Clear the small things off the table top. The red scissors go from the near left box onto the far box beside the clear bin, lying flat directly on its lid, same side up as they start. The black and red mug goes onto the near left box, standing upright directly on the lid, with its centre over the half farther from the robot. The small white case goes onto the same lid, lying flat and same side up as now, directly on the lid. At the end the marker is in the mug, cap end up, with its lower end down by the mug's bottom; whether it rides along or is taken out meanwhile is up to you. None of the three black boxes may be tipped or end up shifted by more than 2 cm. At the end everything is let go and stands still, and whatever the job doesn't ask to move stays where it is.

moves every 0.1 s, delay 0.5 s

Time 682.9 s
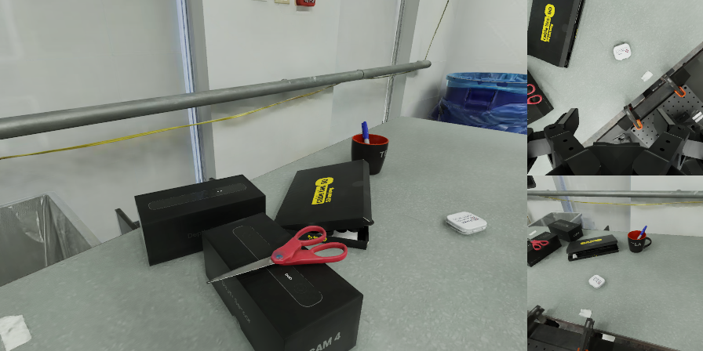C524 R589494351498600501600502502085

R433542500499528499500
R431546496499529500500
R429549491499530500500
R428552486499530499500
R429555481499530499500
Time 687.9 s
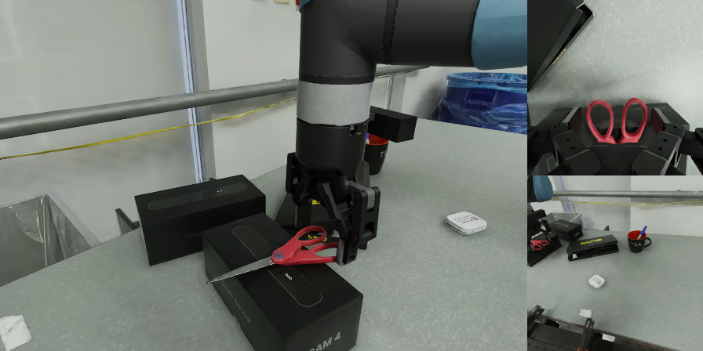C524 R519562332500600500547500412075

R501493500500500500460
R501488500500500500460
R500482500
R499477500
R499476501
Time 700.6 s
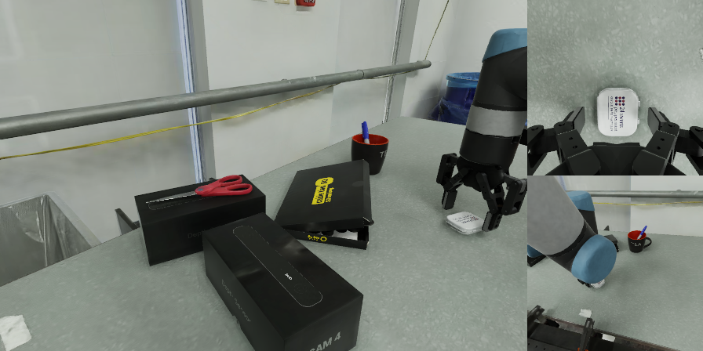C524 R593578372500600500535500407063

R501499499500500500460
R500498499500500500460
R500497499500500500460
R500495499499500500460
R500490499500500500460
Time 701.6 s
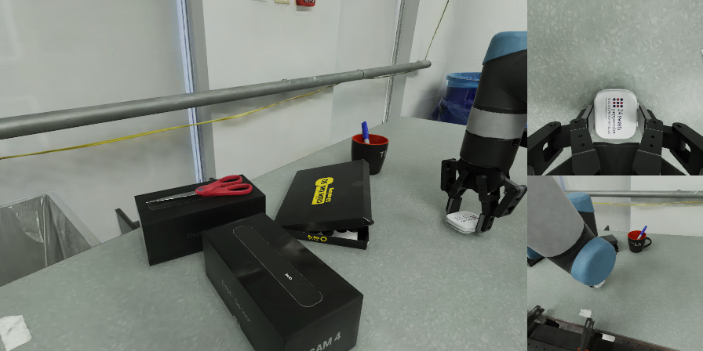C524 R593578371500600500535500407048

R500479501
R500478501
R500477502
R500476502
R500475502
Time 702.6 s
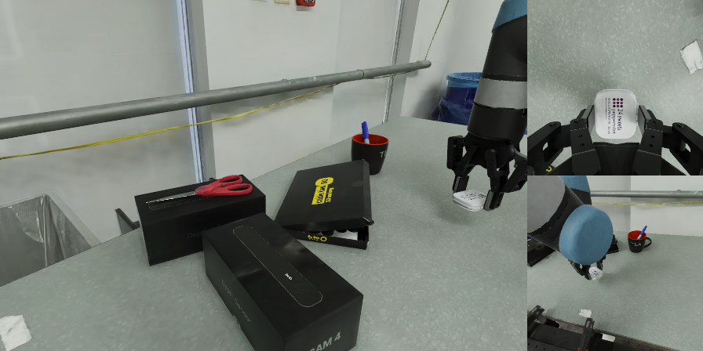C524 R593565371500600500535500407048

R500498502
R500499502
R500499502
hold
hold
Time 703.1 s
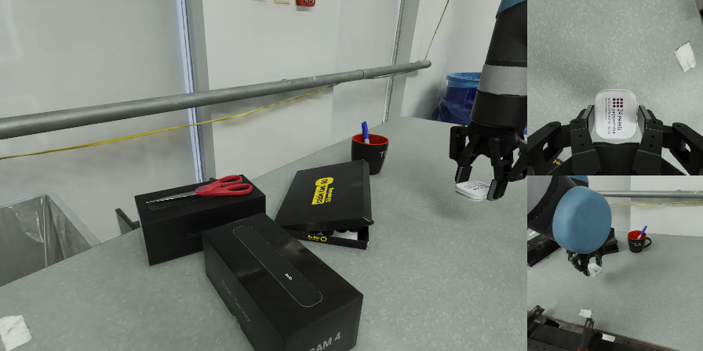C524 R593562371500600500535500407048

hold
R494499499
R478497498500498499490
R453494494499497499490
R424491485499495499490
R394489472499493500490
R369487454499492500490
R392491458500493500490
R381491439500493500490
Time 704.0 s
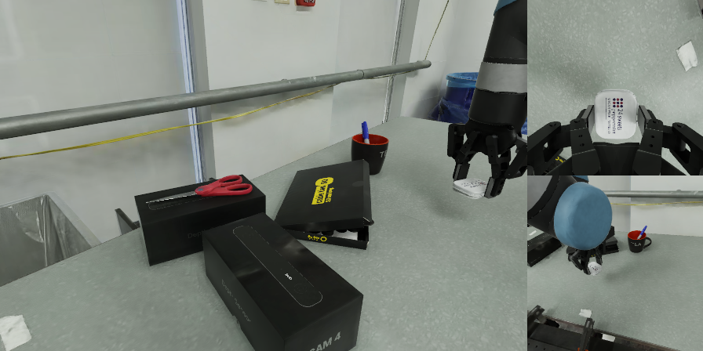C524 R590561372500600500536501407048

R376491419500492500490
R401494430500494500490
R396493411499493499490
R426496431499495499490
R422496415499495499490
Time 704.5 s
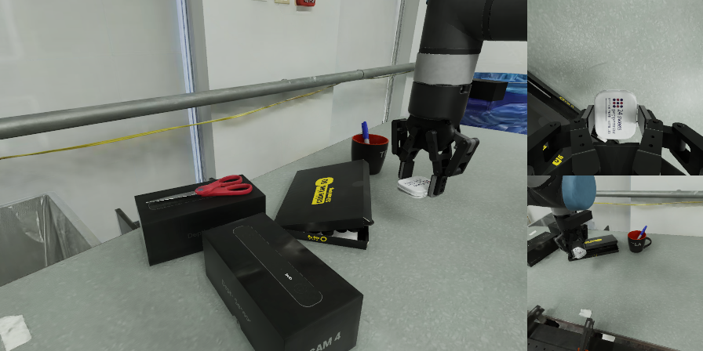C524 R558557363500600500542500409048

R424497406500495499490
R428498402500495500490
R442499415500495500490
R462500438500497500490
R478502461
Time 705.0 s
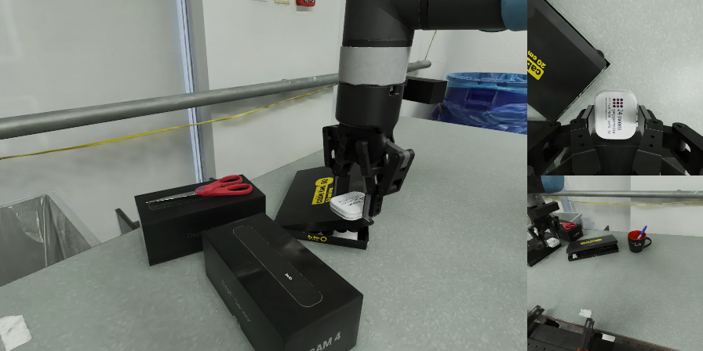C524 R526554339500600500549500413048

R489502478
R495503488
R498503493
R500503496
R500503497
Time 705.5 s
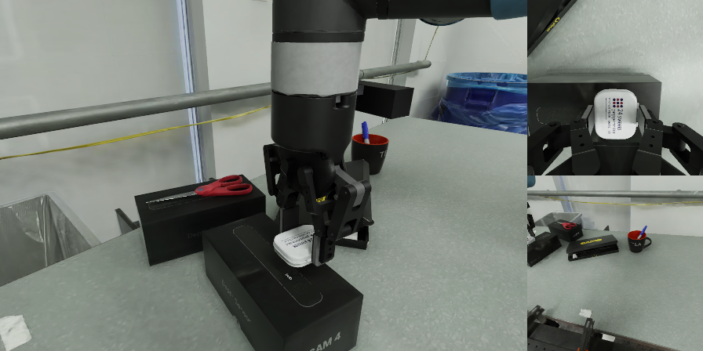C524 R510553317499600500552501415048

R501502498
hold
hold
hold
hold
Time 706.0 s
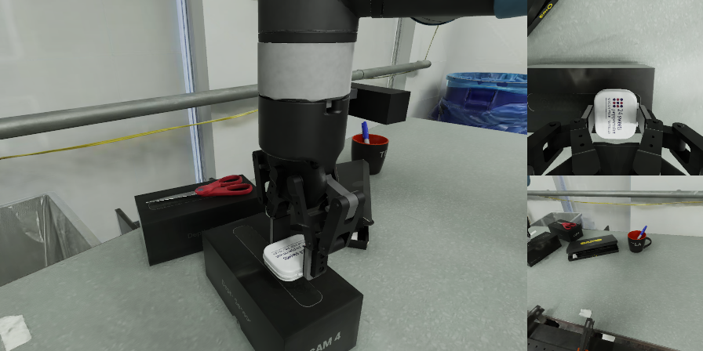C524 R509553315500600500552500415048

R501506501
R501511501
R501514501
R501516501
R501516501
R501514501
R501511501
R500508501
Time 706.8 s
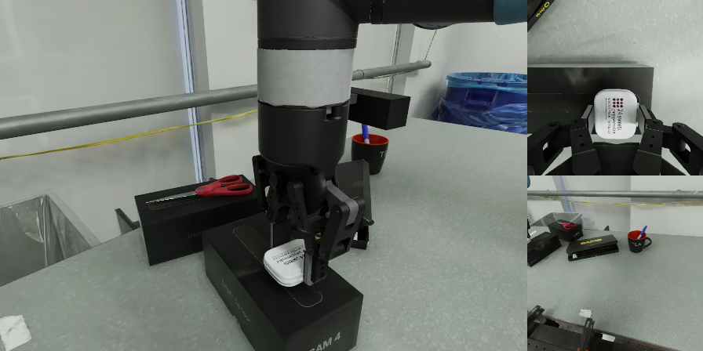C524 R509555315500600500552500415048

R500505501
R500503501500500500518
R501502501500500500518
R501501501500500500518
R501501501500500500518
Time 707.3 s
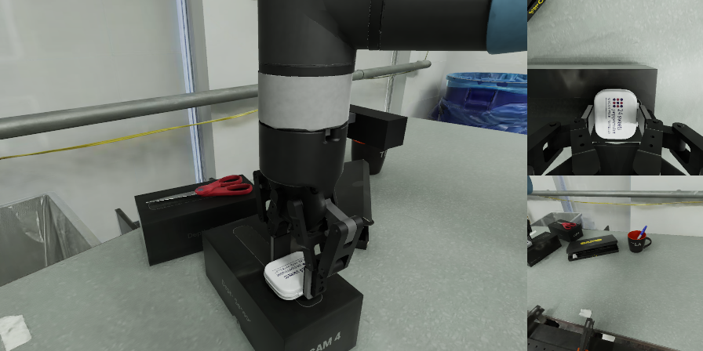C524 R509559315500600500552500415048

R500499501500500500518
R500497501
R500491500
R500485500
R500480500
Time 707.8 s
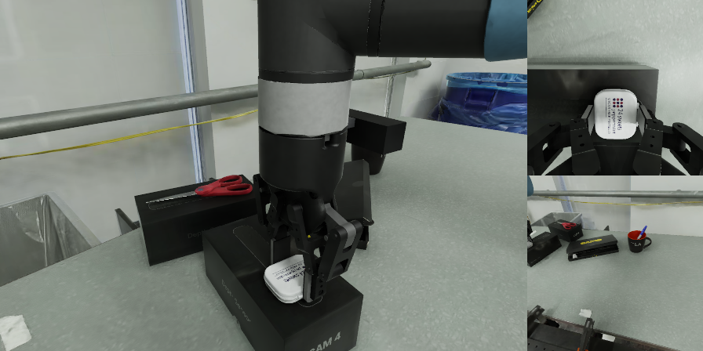C524 R509560315500600500552500415063

R499476501500500500463
R498473501500500500463
R498476501500500501463
R498480501
R498486501500500501474
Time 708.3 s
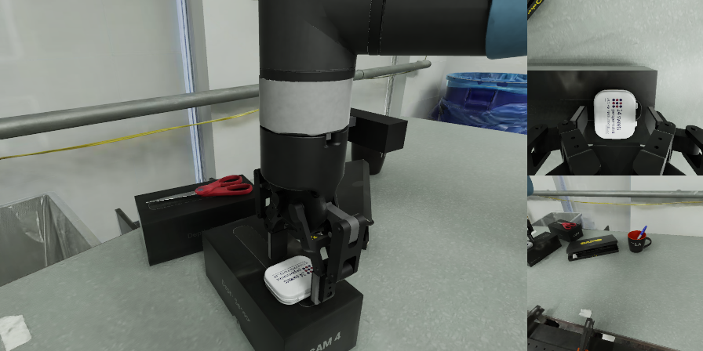C524 R510559315501600500552500415067

R498490501500500501488
R498492501
R498493501
R498494501
R498496500
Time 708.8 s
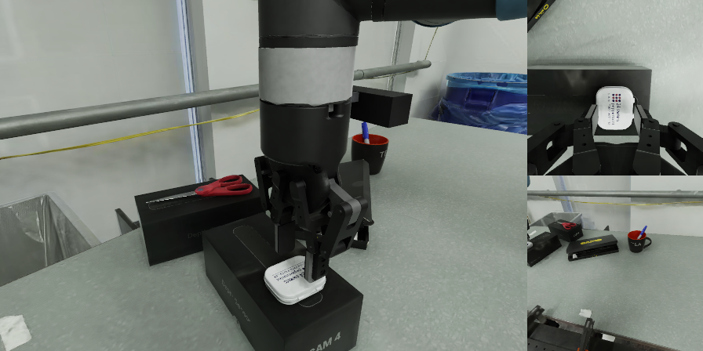C524 R510553315501600500552499415030

R499498500
hold
hold
hold
hold
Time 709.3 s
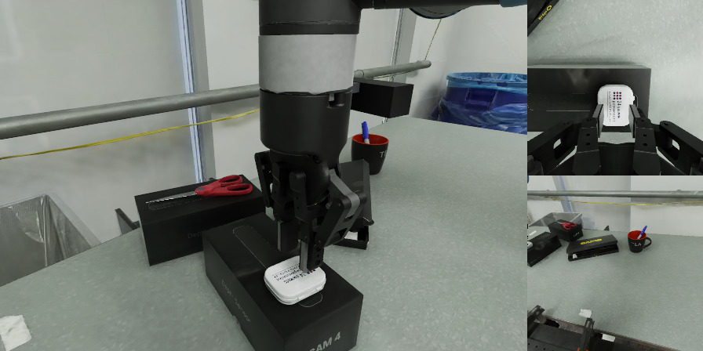C524 R510551315500600500552500415030

R501501509
R503500533
R509498570
R519497612500499501500
R518498600
R533497629
R528499598
R546498627501499500500
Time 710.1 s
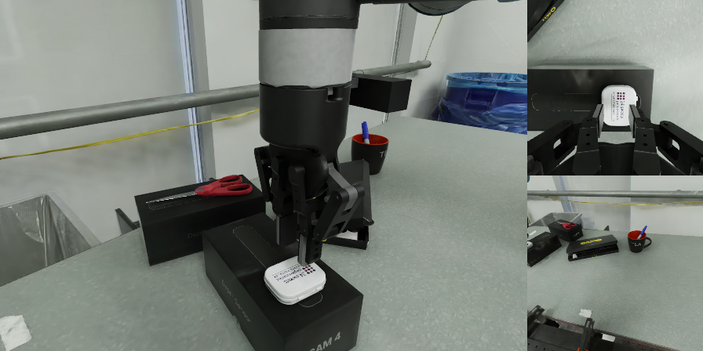C524 R510550322500600500552500415030

R538499598
R560498627
R550499598
R574498623501499500500
R560499593
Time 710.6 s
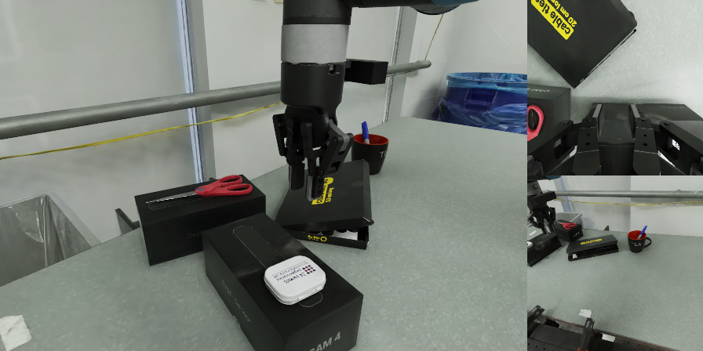C524 R517549353499600500553501415030

R583498612
R566500584
R585499596501499500500
R595499596
R579499576
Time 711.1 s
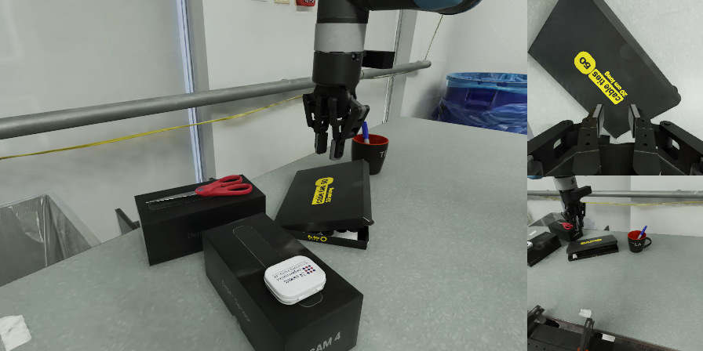C524 R536547390498600502554502416030

R578499569
R562500551501499500500
R544501534
R528502521
R515503511
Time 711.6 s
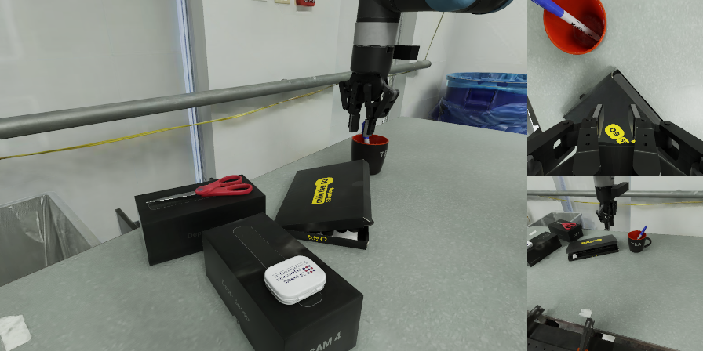C524 R558546416498600503554504416030

R508503505
R504503502
R502503500
R501503500
R500503499
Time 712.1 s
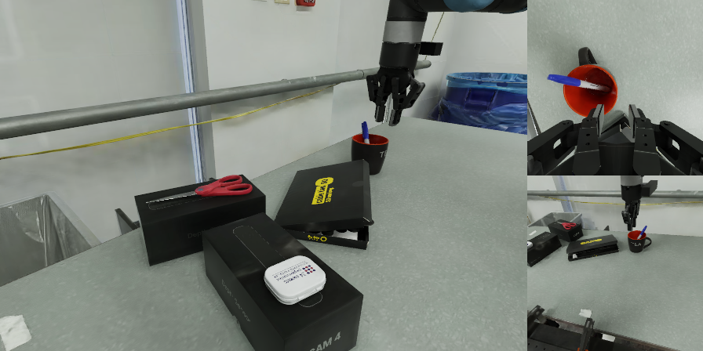C524 R572545428498600504555505417030

R500503499
R500502499
hold
hold
hold
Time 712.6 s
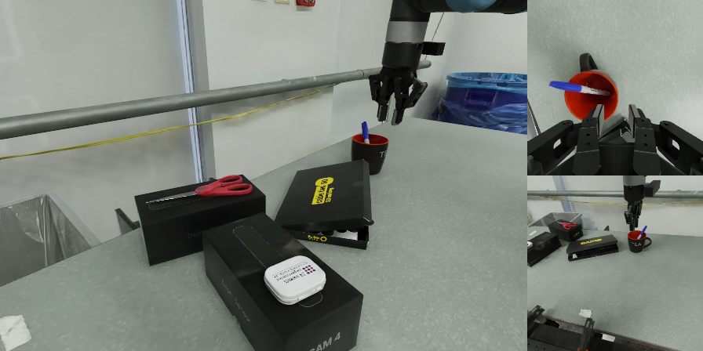C524 R573546429498600504555505417030

hold
R499506500
R499512500
R499517500
R499521501
R499523501
R499519501
R499519500
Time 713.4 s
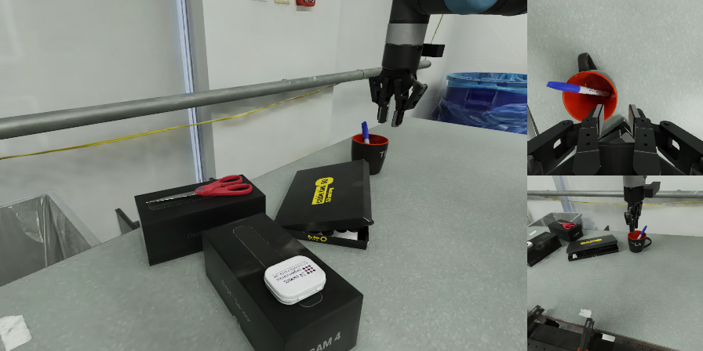C524 R573547428498600504555504417030

R499520500
R499521500
R498523500
R498524501
R498521500
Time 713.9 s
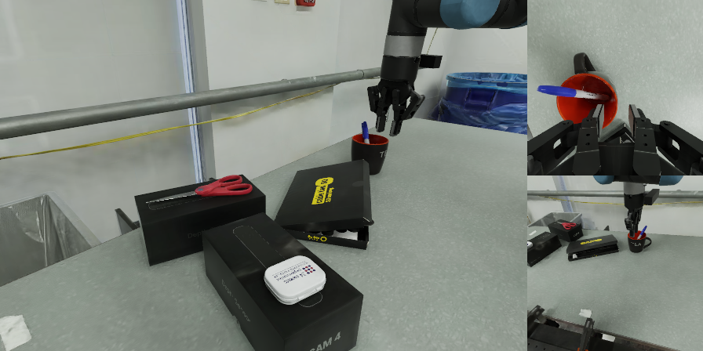C524 R573554429498600504555504417030

R498519500
R498517500
R499514500500500500490
R499512500500500500490
R499508500500500500484
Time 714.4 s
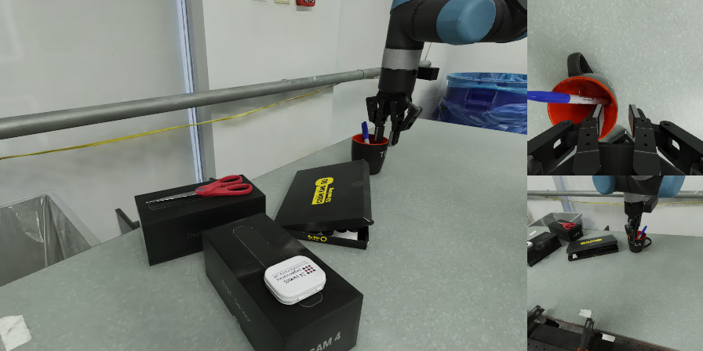C524 R573560429498600504555504417030

R499506500500500500484
R499503500500500500484
R499501499500500500488
R499499499500500500484
R499498499500500500486
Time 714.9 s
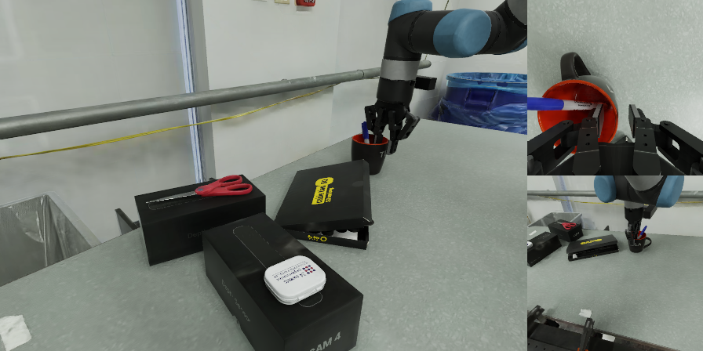C524 R573564429498600504555504417024

R499497499500500500490
R499496499500500500492
R499494499500500500494
R499493500500500500494
R499487500500500500494
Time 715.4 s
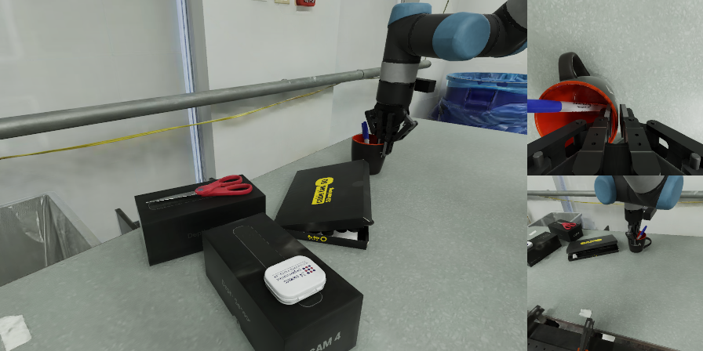C524 R573565429498600504555504416008

R499481500
R498476501
R498472502
R498470502
R498469503
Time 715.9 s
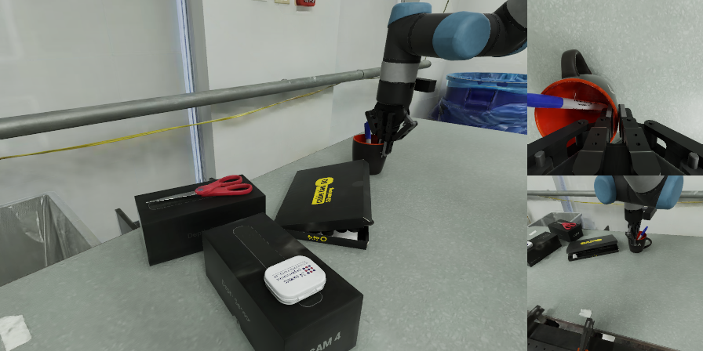C524 R573565429498600503555504416006

R498468503
R498474503
R498474502
R498474502
R498472502
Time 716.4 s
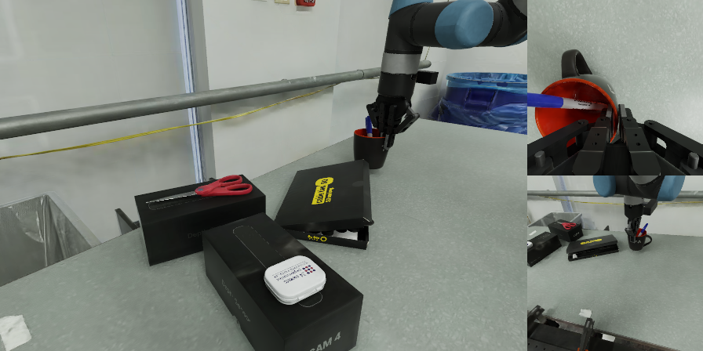C524 R573559428498600502555503416006

R498470502
R498469503
R498468503
R498468503
R498474502
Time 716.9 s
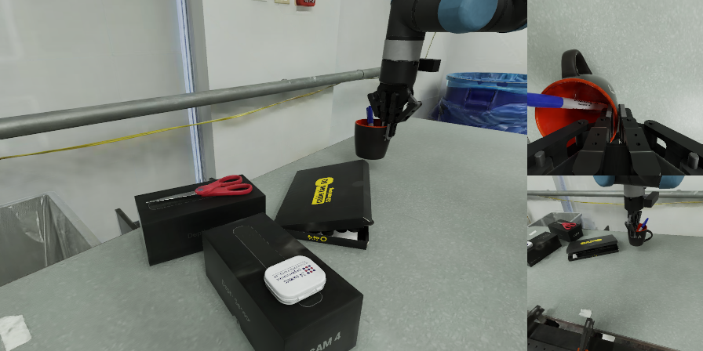C524 R573553428498600502555503416006

R498480502
R498485502
R498489502
R498491502
R498493502
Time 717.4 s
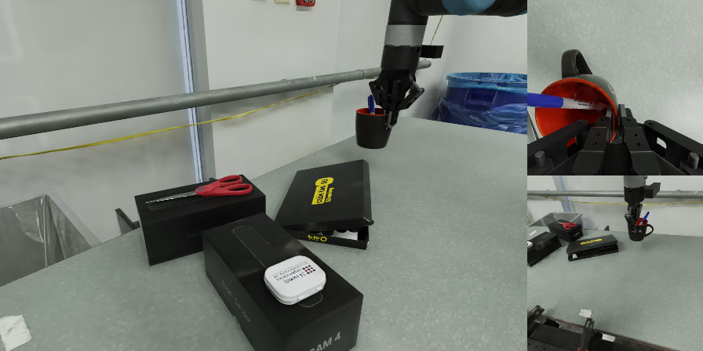C524 R573546428498600502555503416006

R499495501
R499497501
hold
hold
hold
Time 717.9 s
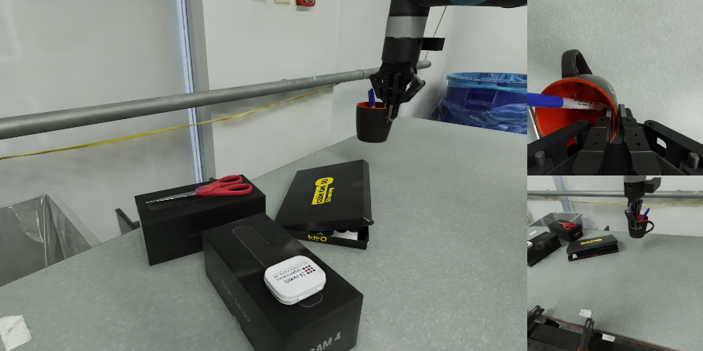C524 R573543429498600503555503416006

R501502499
R501502499
R501502499
R501502499
R500502500
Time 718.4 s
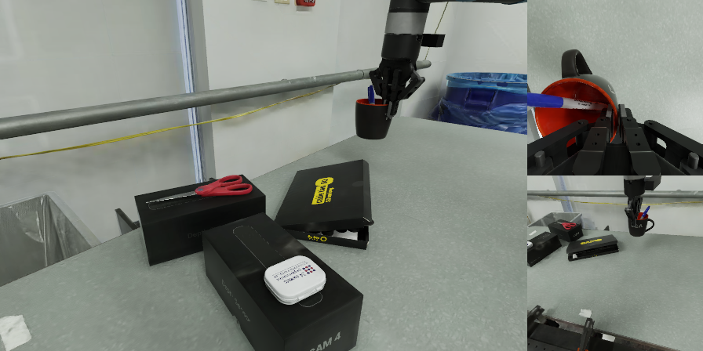C524 R573542429498600504555504416006

hold
R493501495
R473500482
R445498460
R413496432
R386494401500501500494
R405493415
R394491392
R423492417
R413490391500501500494
R435491415
R425490386
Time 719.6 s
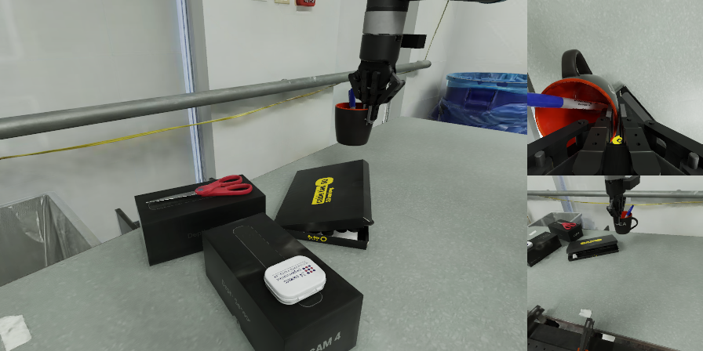C524 R551541412498600503554504416006

R444491411
R438490385
R439489368501501500494
R452490391
R457490385
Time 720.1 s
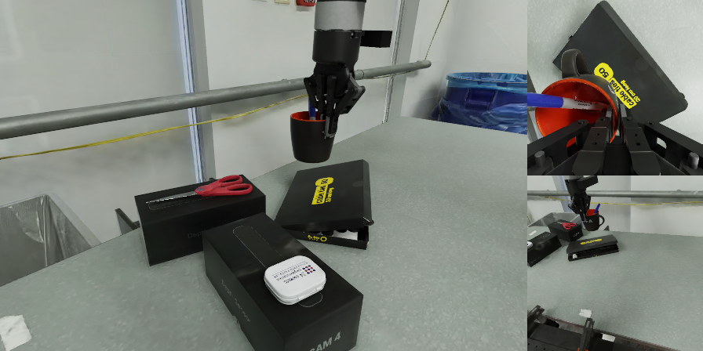C524 R526540383498600503554503416006

R466491395
R474492412
R483493438
R490494462
R495495480
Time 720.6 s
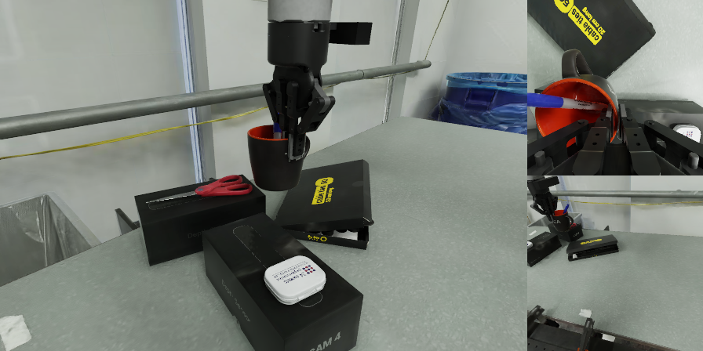C524 R509538349498600503553503415006

R497496491
R498496496
R498496499
R499497501
R500498501
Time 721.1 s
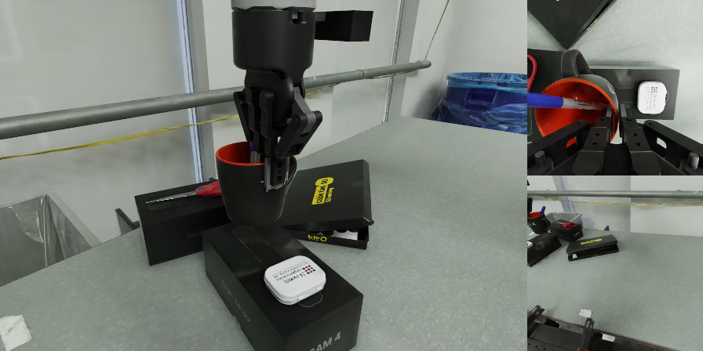C524 R503537328498600503553504415006

R500499502
hold
hold
hold
hold
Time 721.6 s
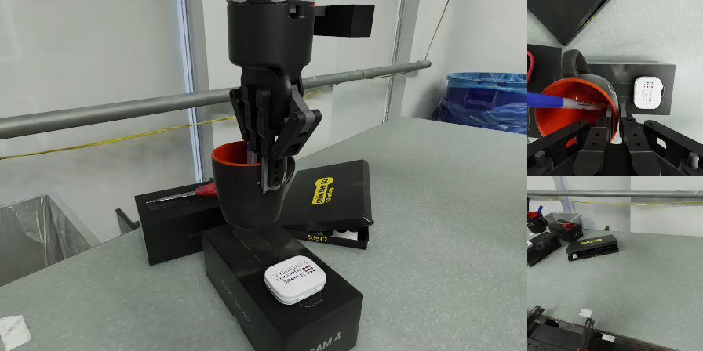C524 R502536327498600504553504415006

hold
R501507501
R501513500
R501519500
R501524499
R501523499
R501522499
R501521499
R501518499
R501516499
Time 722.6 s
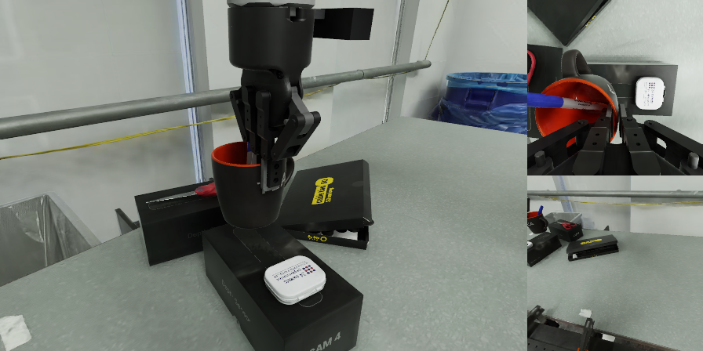C524 R502538327497600504553505415006

R501513499
R502510499
R502508499500501499518
R502506499500501499518
R502506499500501499518
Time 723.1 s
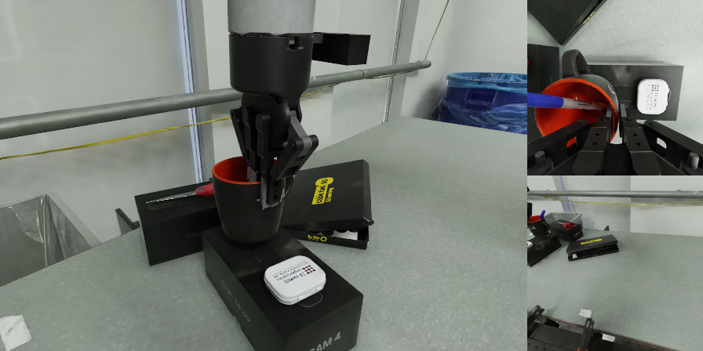C524 R502542327497600504553505415006

R502505499499500499518
R501504498499500499512
R501502498
R501494498
R501488499
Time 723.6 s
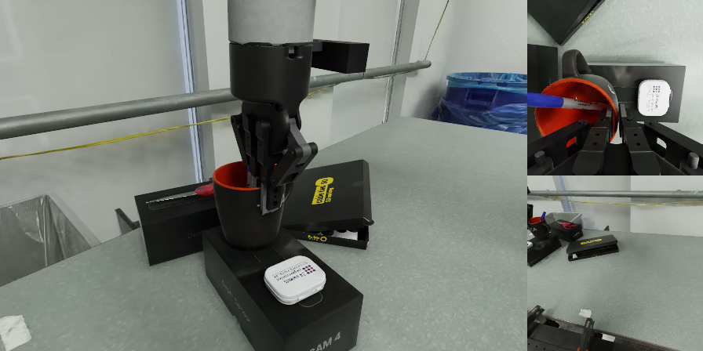C524 R502544327497600504552505415013

R501481499
R500476499
R499473499
R499476499
R499475499500500501514
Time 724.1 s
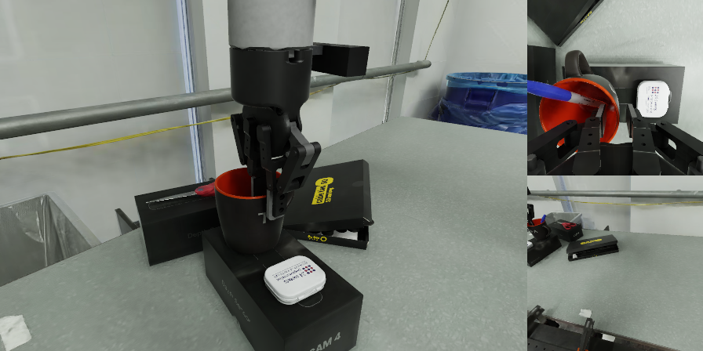C524 R502544327499600503552504415024

R499474499500500501514
R499473499500500501514
R499471498500500501514
R499470498500500501506
R499472498
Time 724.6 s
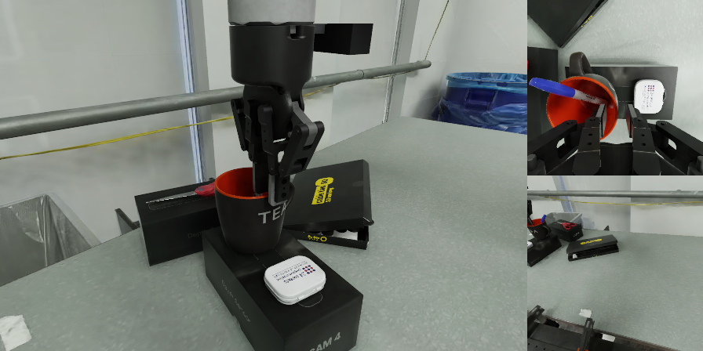C524 R503539327499600503552503415024

R499478499
R499483499
R498488499
R498491499
R498493499
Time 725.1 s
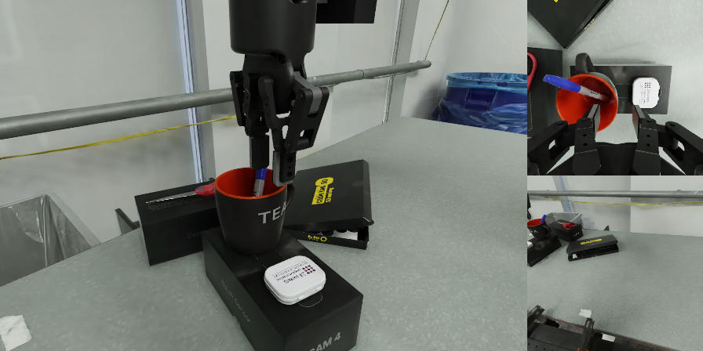C524 R503532327499600503552503415038

R499494499
R499495499
R499496499
R499498499
hold
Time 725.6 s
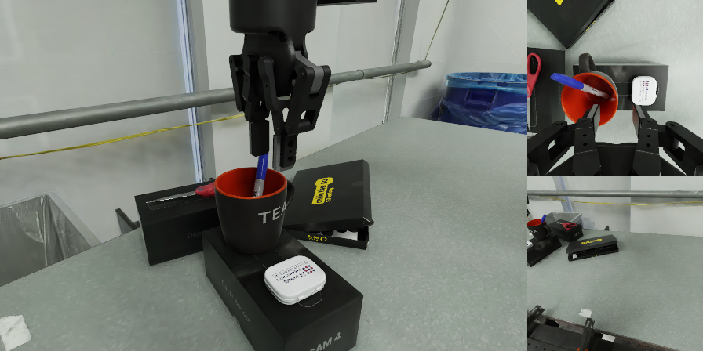C524 R503529327499600503552503415039

hold
hold
hold
hold
hold
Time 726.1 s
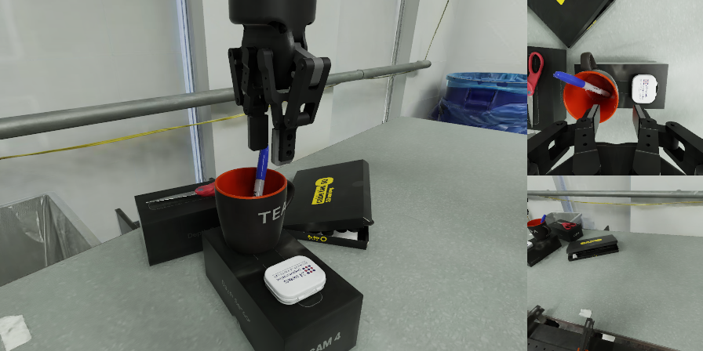C524 R502528326498600503552504415039

hold
hold
hold
hold
hold
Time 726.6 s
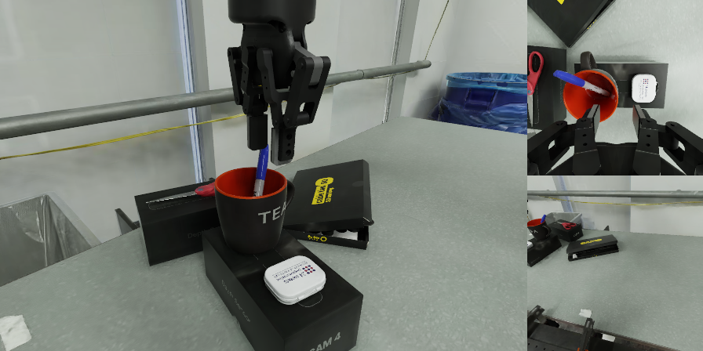C524 R502528326498600503552504415039

hold
hold
hold
hold
hold
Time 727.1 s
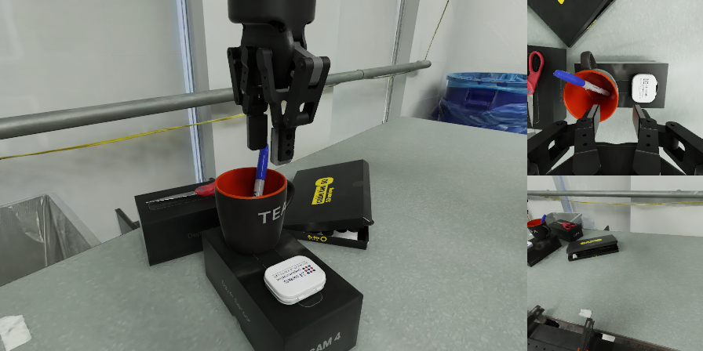C524 R502528326498600503552504415039

done
